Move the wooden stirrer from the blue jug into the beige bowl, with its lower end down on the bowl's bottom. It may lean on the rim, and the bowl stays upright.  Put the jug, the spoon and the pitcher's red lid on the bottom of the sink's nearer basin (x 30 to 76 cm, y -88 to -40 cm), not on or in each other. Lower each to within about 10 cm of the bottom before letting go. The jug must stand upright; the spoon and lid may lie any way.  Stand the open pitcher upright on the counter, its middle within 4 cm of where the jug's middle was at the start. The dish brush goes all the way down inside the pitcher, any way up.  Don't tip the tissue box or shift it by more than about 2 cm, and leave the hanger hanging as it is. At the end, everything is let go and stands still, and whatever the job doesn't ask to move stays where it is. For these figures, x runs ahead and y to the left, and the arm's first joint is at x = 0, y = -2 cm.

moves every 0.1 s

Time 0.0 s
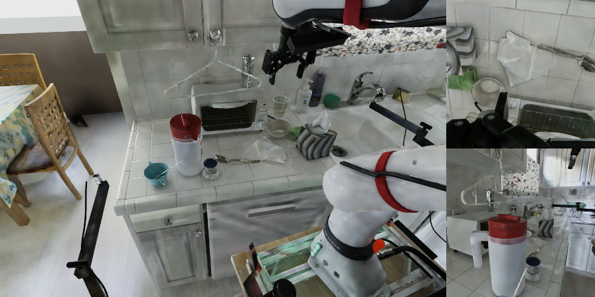C539 R545577418504598522405510471084e593524296

R489507497501495498500
R477514495502489496500
R466521493504484495494
R460526492505481493494
R464525493505482493495
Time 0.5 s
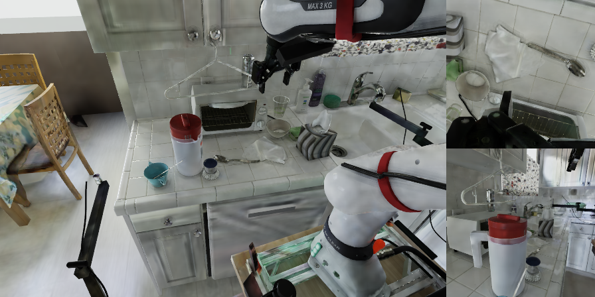C539 R535582416505597525410515459078e594524297

R466524493505481493500
R466523495505480493500
R469521496505481493500
R467523496506481492493
R465524496506480492493
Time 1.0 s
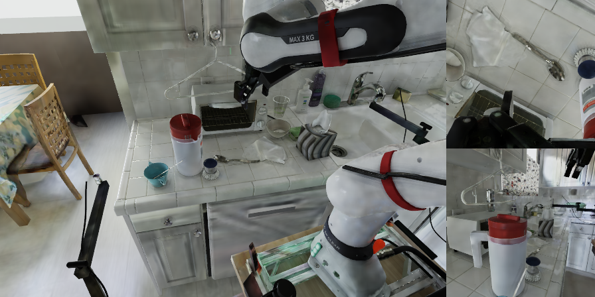C539 R521591412505595531422523442073e594522299

R467522497505481492494
R466523496505481492500
R464523497505480492500
R466522497505481493500
R465523497505481493493
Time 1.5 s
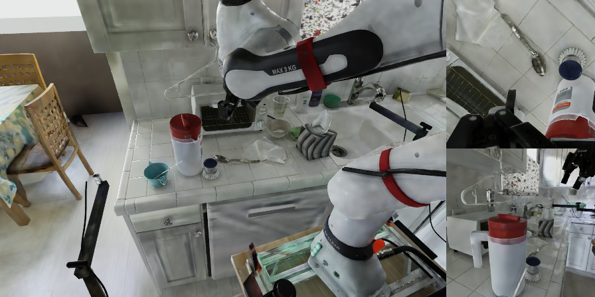C539 R507599409505593537439532428069e591520304

R463524497505480492493
R466523498505481492494
R464524498505481492500
R462525499505480492500
R463523500505481493500
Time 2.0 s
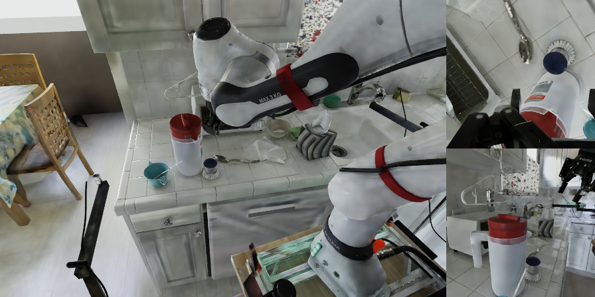C539 R495609406504590544459542419063e585517311

R461524500504481492492
R460524502504481492492
R461521504504482492495
R460523506504482492500
R458525508505482492500
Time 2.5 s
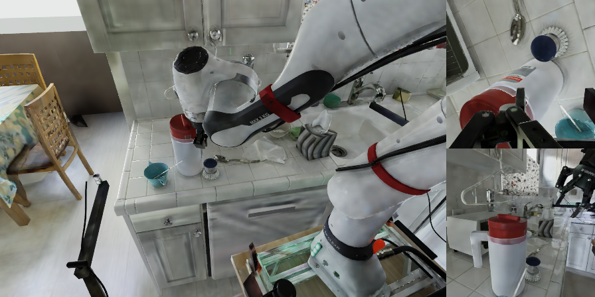C539 R483618404502587549484549414055e577514320

R460524508504484493500
R458527508504485492492
R457528509504484492492
R459527509504486493494
R459529511503486493500
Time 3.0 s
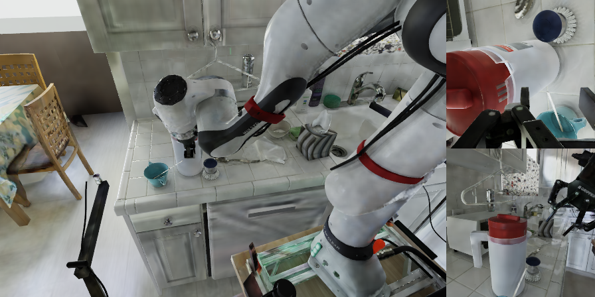C539 R471628405500583555509555417048e566514335

R459531513504486492500
R462529513504487492500
R461530513504487492490
R462529513503488492490
R465526512504490492492
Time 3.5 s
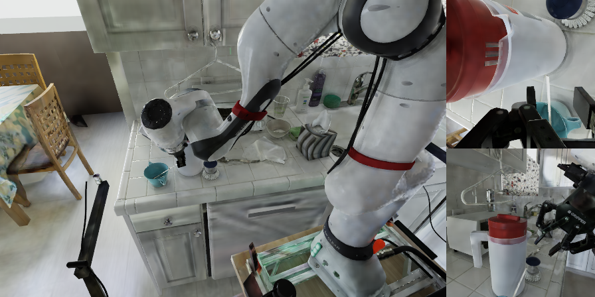C539 R460639409499581559530557423037e557519354

R469521509503492494500
R473517509503493495500
R478513509503494496500
R482509510504495496500
R485507509504495496500
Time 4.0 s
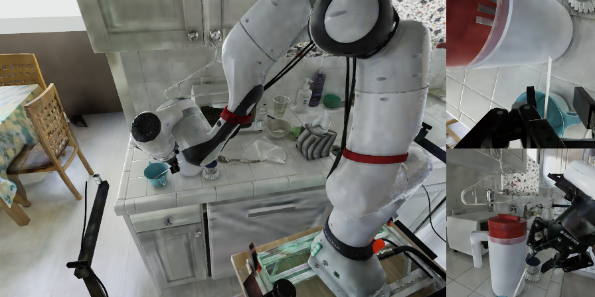C539 R452647409498580560540556427037e550524364

R486505509504495496500
R488504509504495497500
R488503509503496497500
R489503509503496496500
R491501509503497497500
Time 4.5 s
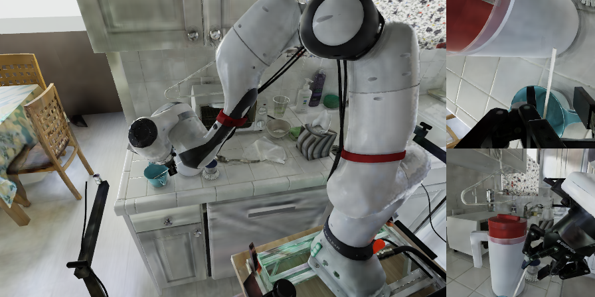C539 R449649410497579561544556430037e547527367

R492500508503497497500
R494498508503498498500
R496497507503498498500
R496496507503498499500
R497495507503499499500
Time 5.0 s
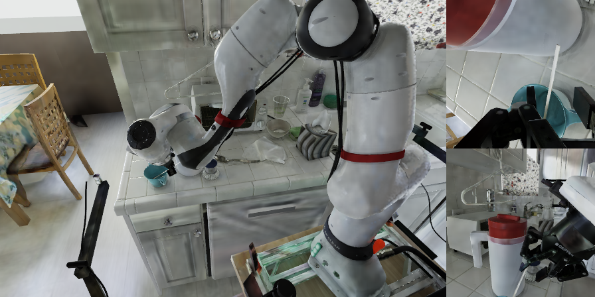C539 R448650411497578562546556431037e546528368

R497496506
R498497504
R499499502
hold
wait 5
R499512500
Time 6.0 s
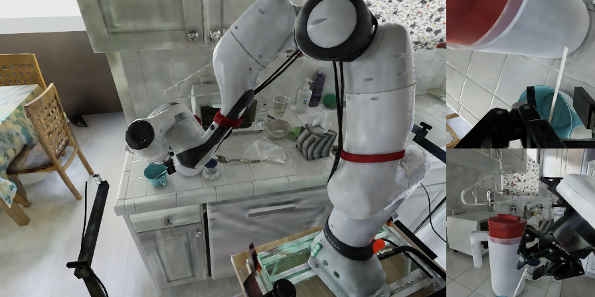C539 R448649412497577563547557432037e545529369

R498524501500501500500
R499524501
R498528504
R497526507499503501500
R496523509500503502500
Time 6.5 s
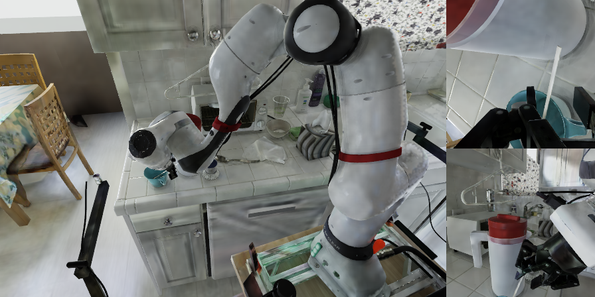C539 R448657414498577563548556433037e542532372

R496520508500503502500
R496516507500503502500
R497513506500503502500
R497510506500503503500
R498508505500502503500
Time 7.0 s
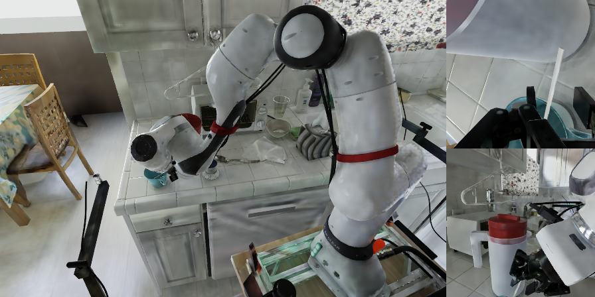C539 R448663417499578563548556432037e540536376

R498508505500502503500
R498508504500502503500
R497507503500502503500
R497505501500502503500
R497503499500502503500
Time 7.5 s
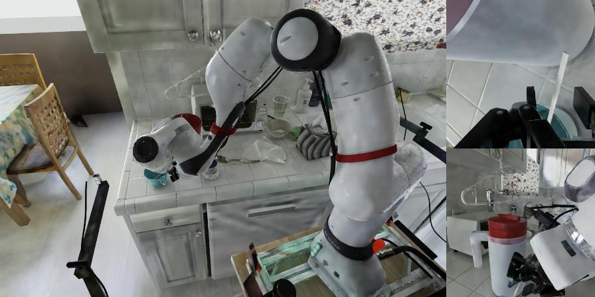C539 R448665419500577563548556432037e539538377

R497502499500502503500
R498501498500502503500
R498500498500502503500
hold
hold
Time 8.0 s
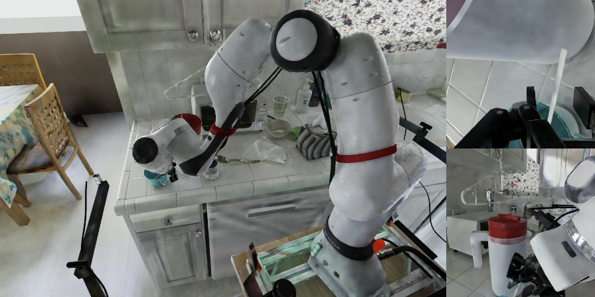C539 R447665419499577564546557432037e538538377

hold
hold
hold
R500500500499499500462
R500500500499499500462
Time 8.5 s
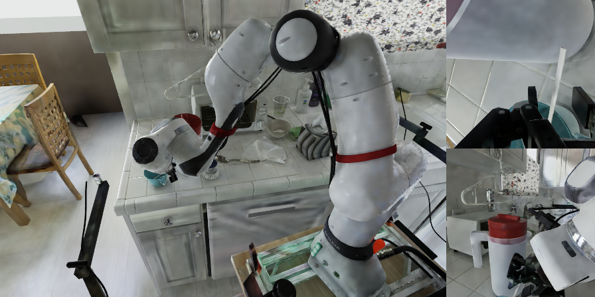C539 R447666419499577564545557431030e538538377

R500500500499499500465
R501500500500499500475
R501500500500499499484
R501500500500500499494
hold
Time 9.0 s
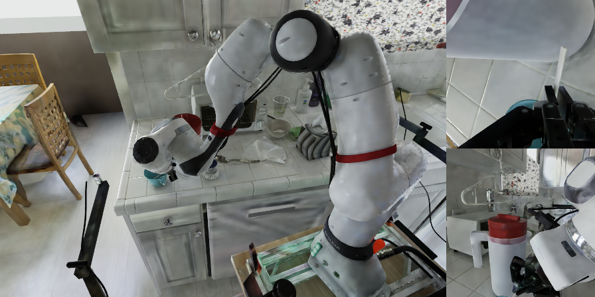C539 R447666419498577563545557432004e538538377

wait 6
R502489495
R502479491
R503463485
R504448480
R507443479
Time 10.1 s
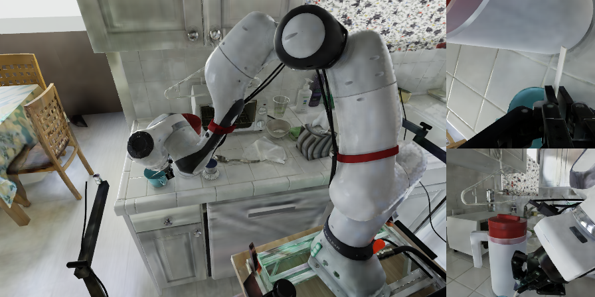C539 R444659415498578562545556431004e540535374

R511444480
R514460486
R515476492
R515489497
R513496499
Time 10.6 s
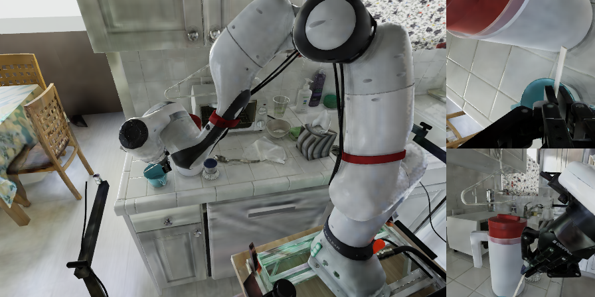C539 R445647411498577564546557432004e544528367

R511498499
R508496499
R505495499
R502495499
R500496499
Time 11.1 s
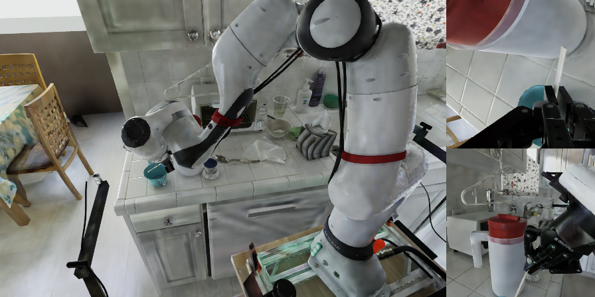C539 R448647411499577563545557431004e546527366

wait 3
R499502500
R499502500
R499502500
R499502500
R499502500
R499502500
R499502500
R509497497498504504496
R519493493496509507496
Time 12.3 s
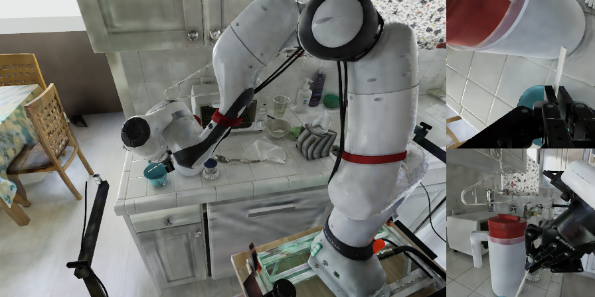C539 R449647410500578563544556430004e547526365

R531486489495514512496
R539478486495517515496
R535478488497514514496
R539475487497515514496
R542475485497517515496
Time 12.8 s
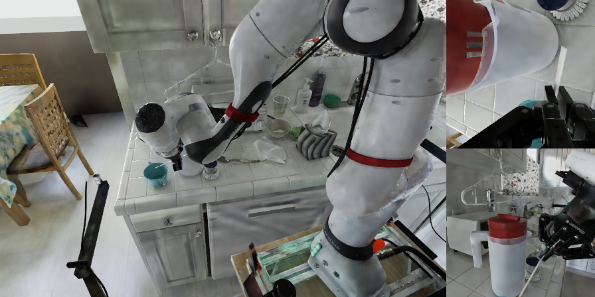C539 R459642407500583556524554419004e555520356

R535479487498515513496
R538477488498516514496
R540476487497517516496
R534480489498514514496
R538477493499516514496
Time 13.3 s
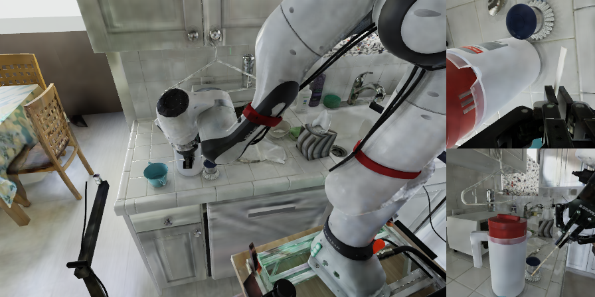C539 R472637401499587549499549413004e565515339

R541476494498517515496
R532480496499513512496
R533479498499513513496
R535479498498515514496
R539481500495518515496
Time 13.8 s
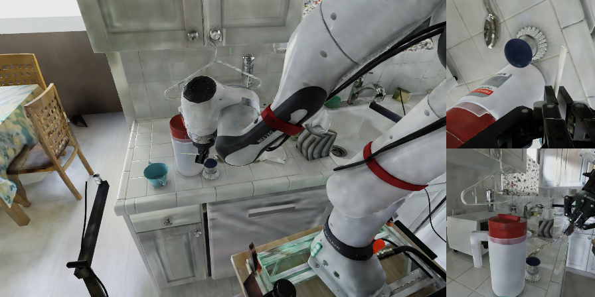C539 R485633400498589545473543414004e575514323

R542481503495520516496
R542483507495521516496
R541486510495521516496
R540489514494521515496
R539492518493521515496
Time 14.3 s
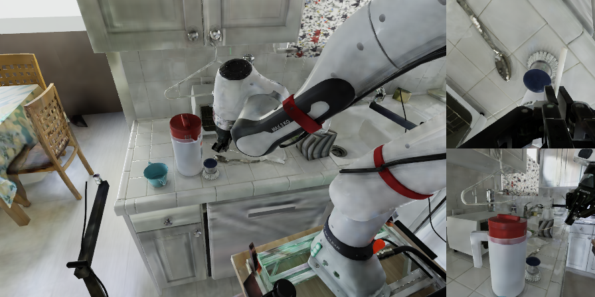C539 R501629404495593537443528423004e586516315

R537494522493521515496
R535496525493522514496
R533499529493522513496
R532501533493522512496
R522501527495516509496
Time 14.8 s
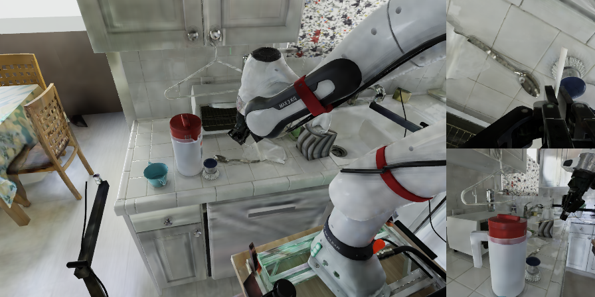C539 R515629413491595529420510441004e590516314

R521503530495516509496
R521505532494517509496
R517505529495514507496
R520506535494516507496
R520506539494517508496
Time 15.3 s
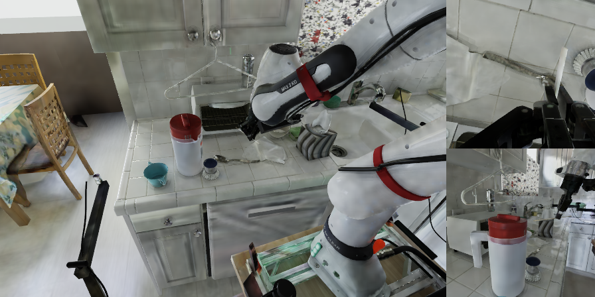C539 R524630421487596524409498458004e590515318

R515505536495514507496
R518506540494516506496
R520507543493517506496
R516506538494515505496
R519508541493516505496
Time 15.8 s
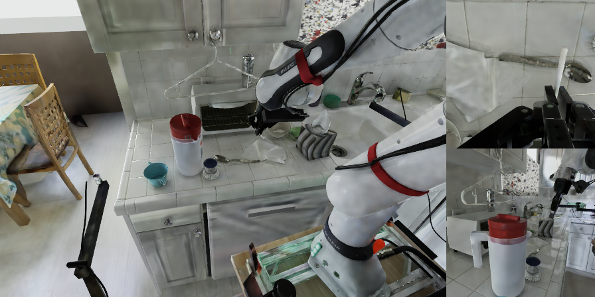C539 R532632432483597519403487479004e587513327

R520510542492518506496
R517508536493515505496
R520509539492516504496
R522510541491517504496
R518509536492515503496
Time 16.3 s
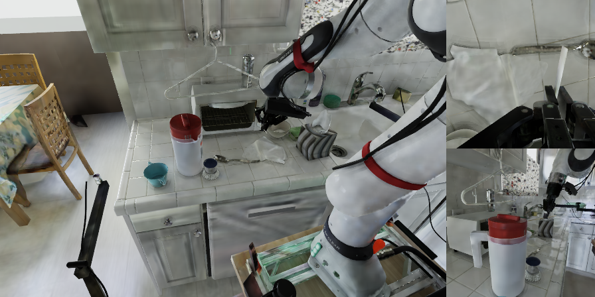C539 R539635443480597515402479500004e584513337

R520511540491517503496
R520513542490518504496
R517511537491516503496
R519513541490518503496
R519514543489520503496
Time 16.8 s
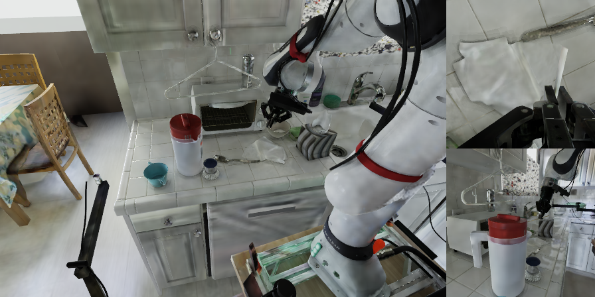C539 R546639453477597510405475521004e580514349

R516512538490517502496
R518514541489518502496
R519516544488520502496
R516514538490518501496
R517519541490517501496
